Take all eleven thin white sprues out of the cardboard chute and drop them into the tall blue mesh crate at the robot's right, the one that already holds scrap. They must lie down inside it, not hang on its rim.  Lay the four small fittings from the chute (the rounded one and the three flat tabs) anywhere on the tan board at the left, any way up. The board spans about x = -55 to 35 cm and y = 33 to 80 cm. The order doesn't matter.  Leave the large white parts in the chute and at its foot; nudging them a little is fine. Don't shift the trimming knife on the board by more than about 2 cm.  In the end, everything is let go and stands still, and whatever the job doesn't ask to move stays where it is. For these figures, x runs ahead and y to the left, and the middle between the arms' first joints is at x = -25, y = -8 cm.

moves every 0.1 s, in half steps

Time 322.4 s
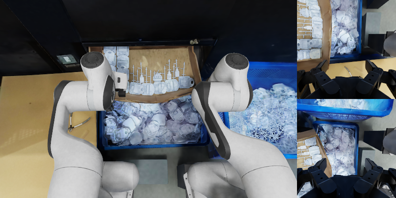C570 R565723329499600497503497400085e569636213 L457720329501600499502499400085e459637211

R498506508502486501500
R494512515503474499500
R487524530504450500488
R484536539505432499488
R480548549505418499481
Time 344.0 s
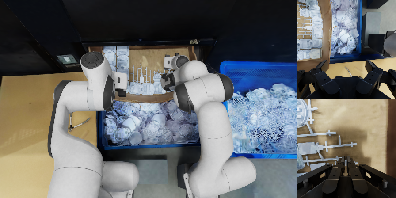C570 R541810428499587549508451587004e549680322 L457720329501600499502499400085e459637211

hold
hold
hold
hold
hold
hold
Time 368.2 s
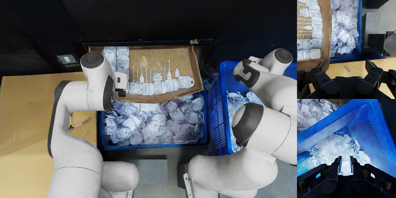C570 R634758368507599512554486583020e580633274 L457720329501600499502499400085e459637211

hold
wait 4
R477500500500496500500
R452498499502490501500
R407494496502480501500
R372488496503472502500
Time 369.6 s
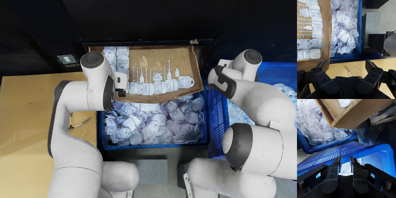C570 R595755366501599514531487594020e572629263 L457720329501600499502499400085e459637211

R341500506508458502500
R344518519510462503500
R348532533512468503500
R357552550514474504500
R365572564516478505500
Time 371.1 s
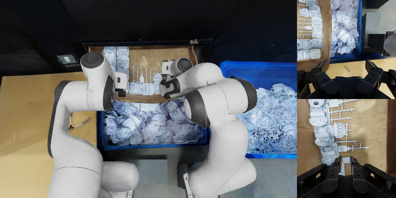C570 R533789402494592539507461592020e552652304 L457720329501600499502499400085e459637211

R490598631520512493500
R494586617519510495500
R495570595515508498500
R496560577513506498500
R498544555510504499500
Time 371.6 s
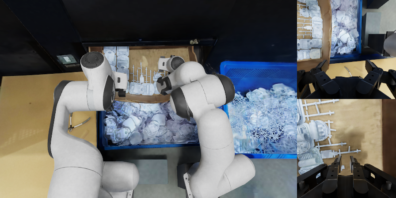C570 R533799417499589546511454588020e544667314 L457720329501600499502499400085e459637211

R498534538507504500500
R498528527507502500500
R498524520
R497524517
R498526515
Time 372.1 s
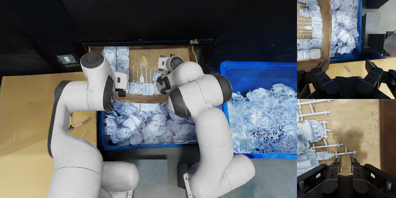C570 R532800419499588548511452587020e543670315 L457720329501600499502499400085e459637211

R499526513
R500522512
R499514509
R500504504
R501494503
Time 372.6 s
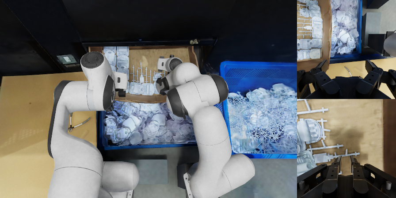C570 R532804421500587549511451586020e541674317 L457720329501600499502499400085e459637211

R501492498
R500492496
R501494494
R500494493
R500494493
R500494493
R501494494
R501494494
R501494494
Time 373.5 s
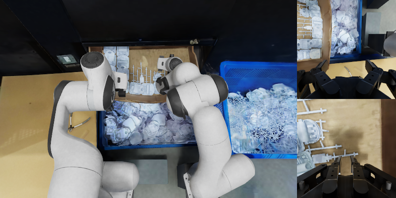C570 R532803422500587550511450586020e541674317 L457720329501600499502499400085e459637211

R502496492
R502498492
R501500494
R500502496
hold
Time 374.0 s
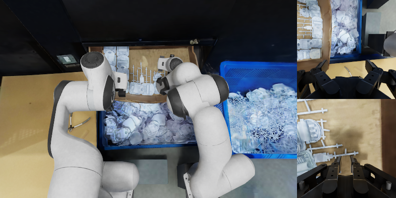C570 R532803421500587550512451586020e542673316 L457720329501600499502499400085e459637211

hold
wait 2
R490506506499502502500
R482512510
R478522517499504502500
R477532528
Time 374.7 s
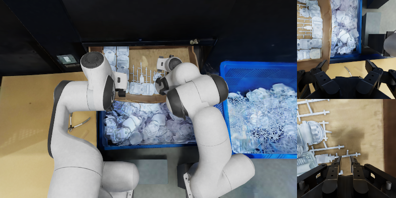C570 R531803420500588548513452587020e541673316 L457720329501600499502499400085e459637211

R481540535
R488548540
R494548538
R496546535
R498538531
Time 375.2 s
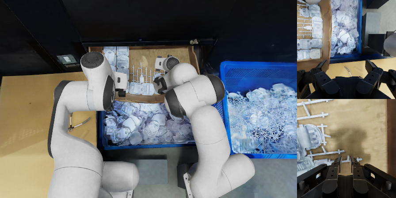C570 R529807422500588547513453587020e540676318 L457720329501600499502499400085e459637211

R499530530
R501524526
R502522524
R503520523
R503520523
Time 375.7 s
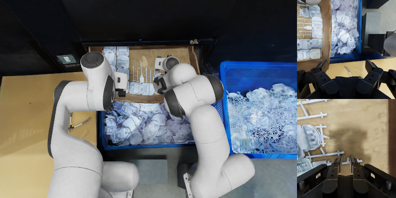C570 R528808423500588548513453587020e539678318 L457720329501600499502499400085e459637211

R504518521
R504514516
R503508511503502502481
R500500504501500503481
R497494501501500503482
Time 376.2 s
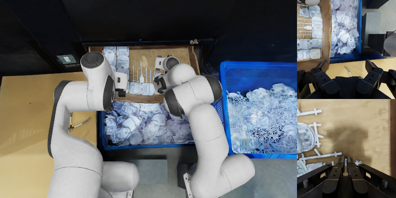C570 R529811426500587549514452587004e540682320 L457720329501600499502499400085e459637211

R497494498
R497494498
R497494498
R498494496
R498494496
R498494496
R498494496
R496484491
R496474486
R497458470
R497440454
R498432436
R498428425
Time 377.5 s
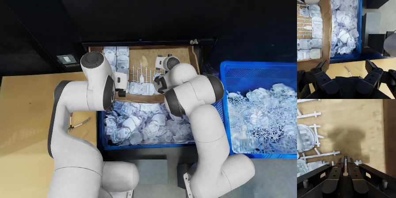C570 R529807425499587550515451586004e540679319 L457720329501600499502499400085e459637211

R497442431
R498458441
R501472454
R503480464
R504484470
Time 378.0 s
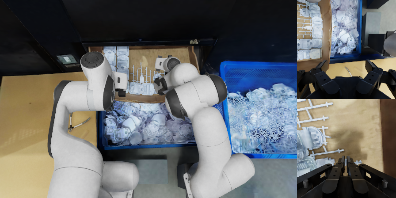C570 R529803420499587549515452586004e540672316 L457720329501600499502499400085e459637211

R503484472
R502484473
R502488478
R502492485
R502498492
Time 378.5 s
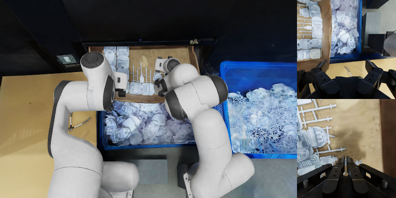C570 R529800417499587549515452586004e539669314 L457720329501600499502499400085e459637211

R503504499
R502506504
R501506505
R499506506
R499506506
R499506506
R499506506
R499506506
R499506506
R499506506
R499506506
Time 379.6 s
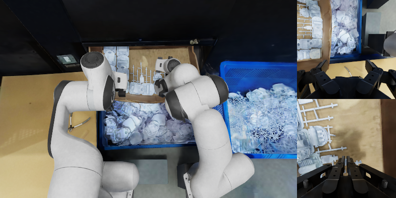C570 R529800416499587548514452587004e540669313 L457720329501600499502499400085e459637211

R500506504
R500504504
R501504503
hold
hold
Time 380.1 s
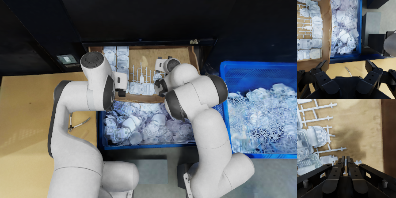C570 R529801417500587549514452587004e539670314 L457720329501600499502499400085e459637211

hold
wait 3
R500482477496498500496
R500466456492496498496
R505436417485492498496
R510406378479490497496
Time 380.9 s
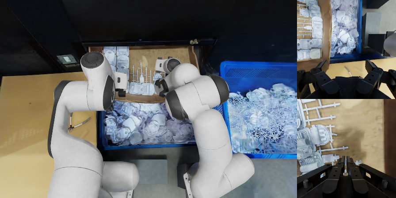C570 R529799414500589546511455588004e541666312 L457720329501600499502499400085e459637211

R522380348473486498496
R533364331470484499496
R555360328472488500496
R576362331474492501496
R597372344478498501496
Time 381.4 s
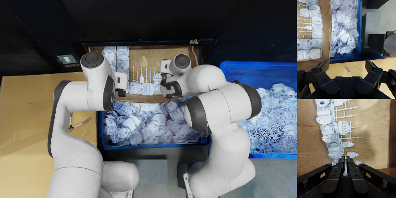C570 R535781394499595532508468594004e552645296 L457720329501600499502499400085e459637211

R610382354482502503496
R619390366484506504496
R623398375485508505496
R627408387486508508496
R629418395486508508496
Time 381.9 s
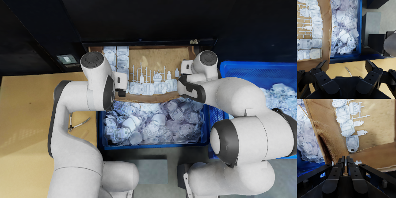C570 R561760375501598520514480597004e566631271 L457720329501600499502499400085e459637211

R641436411489514507496
R646452426491522507496
R650476447496526507496
R651494461497528505496
R651510476498528503496
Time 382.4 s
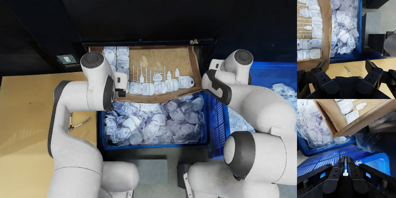C570 R593753367503599516531484594004e573629260 L457720329501600499502499400085e459637211

R652516487496528502496
R652522502496528502496
R655530513495528501496
R639534517494526503496
R623536519495524504496
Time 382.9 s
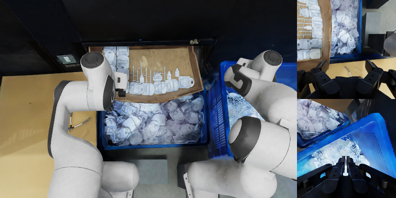C570 R623754366507599514550484585004e576630266 L457720329501600499502499400085e459637211

R591532519495516504496
R565528515498512503496
R531520511498506503515
R508514507500502504515
R492510505500498507515
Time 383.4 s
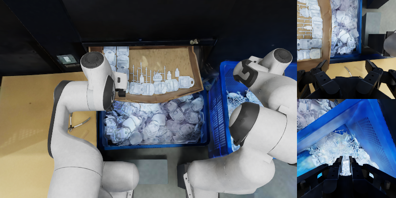C570 R635757368510599512556485581017e579633275 L457720329501600499502499400085e459637211

R487508502500498507505
R488506500500498507500
R488508500501498505500
R490506501
R493506500
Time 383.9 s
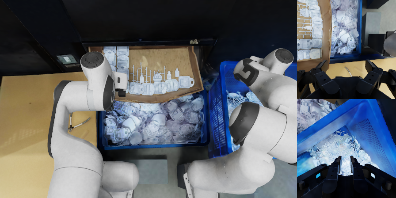C570 R635757368507599512556486581020e579633275 L457720329501600499502499400085e459637211

R493506500
R494504499
R496502500
hold
hold
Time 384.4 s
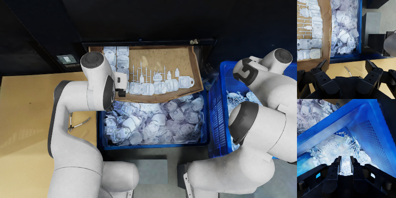C570 R634758368507599512556486582020e579633276 L457720329501600499502499400085e459637211

hold
hold
hold
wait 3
R475496499500494500500
R450494498500488500500
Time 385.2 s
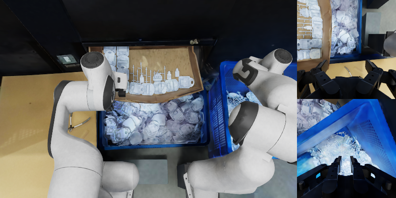C570 R633758368506599512556487582020e578633275 L457720329501600499502499400085e459637211

R405490495503478499500
R370482493504470500500
R341474485505464499500
R328466480505460499500
R328462477505460499500
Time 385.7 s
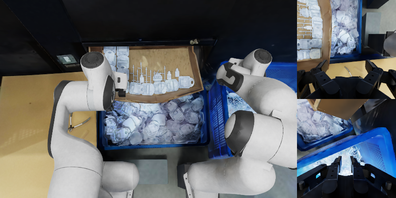C570 R608758369503599513538487591020e574631270 L457720329501600499502499400085e459637211

R331464475505462499500
R335472481505464499500
R336484487506464497500
R340502499506466497500
R343516510509470496500
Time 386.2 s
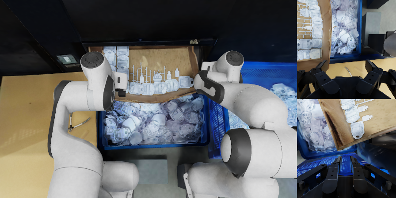C570 R576757368498599516515484598020e570629263 L457720329501600499502499400085e459637211

R351534524509474496500
R357552534511478497500
R365574548510480499500
R368590559508482498500
R373602569507482500500
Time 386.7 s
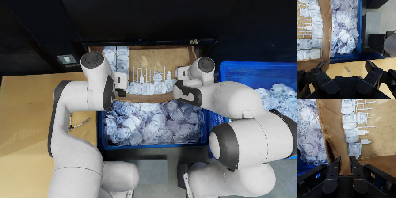C570 R550766372496597523498477597020e564632273 L457720329501600499502499400085e459637211

R375606582507482500500
R385612597510486503500
R394618605510490506500
R414626614511500509500
R429632620511508513500
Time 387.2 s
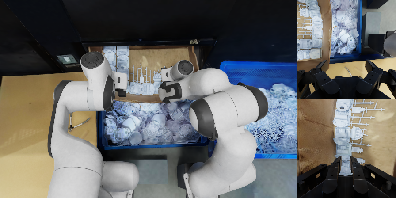C570 R531785386492595529489470595020e555645296 L457720329501600499502499400085e459637211

R449626618510514515500
R462618615511514516500
R474600603510514515500
R480582593510514515500
R482560578508512514500
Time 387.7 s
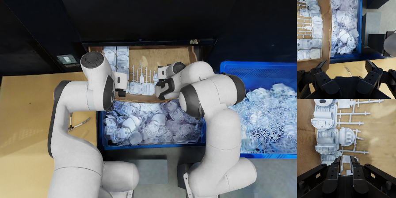C570 R527805401490593535496464593020e551663314 L457720329501600499502499400085e459637211

R481542563506510513500
R480522546505506512500
R482508534503506511500
R484500523501504510500
R486496520500504507500
